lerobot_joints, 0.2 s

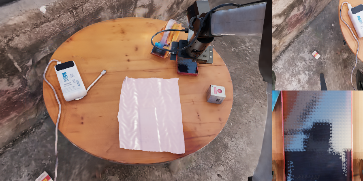R joints 3 127 90 -30 6 13, 505 -299 19, 39 -8 -92, -20 -98 0, 98. L joints 12 76 98 -84 6 12, 272 348 319, 47 -2 -88, -3 -100 0, 98. Camera 6 -31 529, 58 -9 -81, -10 -99 5
{"right_j1.pos": 3.2, "right_j2.pos": 126.9, "right_j3.pos": 89.9, "right_j4.pos": -30.0, "right_j5.pos": 6.0, "right_j6.pos": 13.4, "right_grip.pos": 100, "left_j1.pos": 11.7, "left_j2.pos": 75.8, "left_j3.pos": 97.8, "left_j4.pos": -84.2, "left_j5.pos": 6.4, "left_j6.pos": 12.0, "left_grip.pos": 100}

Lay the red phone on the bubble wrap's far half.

{"right_j1.pos": 3.2, "right_j2.pos": 126.9, "right_j3.pos": 89.9, "right_j4.pos": -30.0, "right_j5.pos": 6.0, "right_j6.pos": 13.4, "right_grip.pos": 96, "left_j1.pos": 11.7, "left_j2.pos": 75.8, "left_j3.pos": 97.8, "left_j4.pos": -84.2, "left_j5.pos": 6.4, "left_j6.pos": 12.0, "left_grip.pos": 100}
